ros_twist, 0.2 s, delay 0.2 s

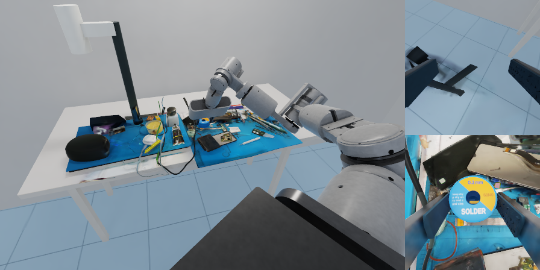R 587 -558 49, 50 -28 -82, -47 -88 1, 58. L 516 411 -230, 74 0 -67, 2 -100 2, 94. Base. Head -43 38. Camera 40 -39 551, 58 -54 -61, -68 -73 0

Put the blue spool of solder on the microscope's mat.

right_twist: {linear: {x: -0.119, y: 0.065, z: 0.103}, angular: {x: 0.00, y: 0.00, z: 0.00}}
right_gripper: {position: 0.051}
left_twist: {linear: {x: 0.000, y: 0.000, z: 0.000}, angular: {x: 0.00, y: 0.00, z: 0.00}}
left_gripper: {position: 0.094}
cmd_vel: {linear: {x: 0.000, y: 0.000}, angular: {z: 0.00}}
head: {pan: 0.00, tilt: 0.00}
